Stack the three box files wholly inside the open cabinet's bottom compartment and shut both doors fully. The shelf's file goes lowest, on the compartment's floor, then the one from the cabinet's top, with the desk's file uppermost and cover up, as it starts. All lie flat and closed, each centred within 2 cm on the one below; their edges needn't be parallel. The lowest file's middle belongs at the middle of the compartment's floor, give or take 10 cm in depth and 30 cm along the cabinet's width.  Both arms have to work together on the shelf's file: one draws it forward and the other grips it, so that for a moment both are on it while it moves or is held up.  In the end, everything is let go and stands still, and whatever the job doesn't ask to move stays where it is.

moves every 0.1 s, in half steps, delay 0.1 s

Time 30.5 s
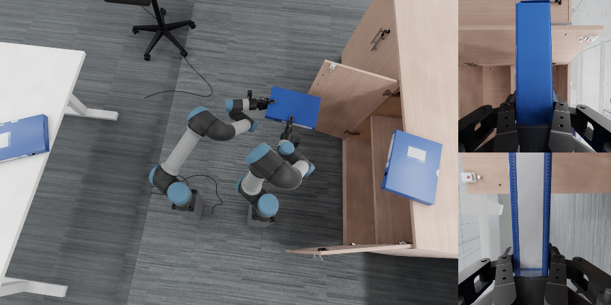C571 R601883441528500596500600500036 L577884469600500505500400500035

hold
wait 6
L500498500500500500540
L500498500500500500540
L500498502500500500540
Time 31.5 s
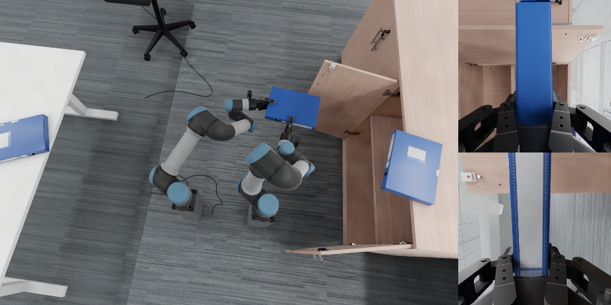C571 R601883441527500596500600500036 L576884469600500505500400500035

L500498502500500500540
L500500502500500500540
L500500502500500500527
L500502502500500500512
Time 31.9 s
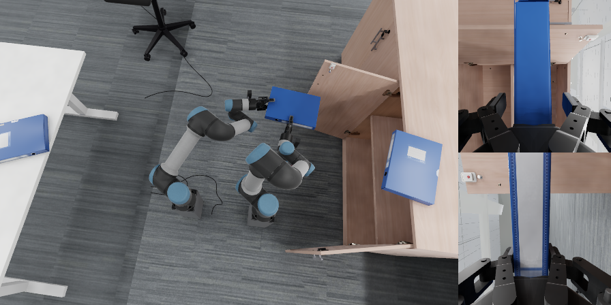C571 R601883441528500596500600500036 L576883468600500505500400500074

L500502502500500500509
hold
hold
L502504500
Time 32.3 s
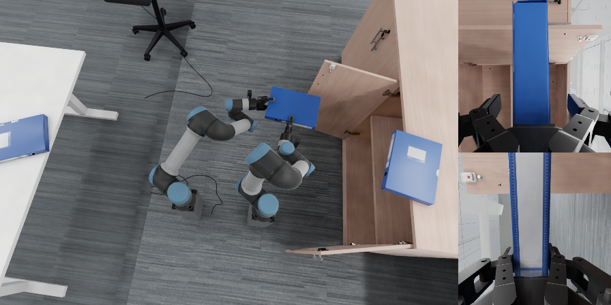C571 R601883441528500596500600500036 L576883469600500505500400500084

L502504500
L500506500
L500506500
L500504500
L479504498
L458502496
L411500496
L370496494
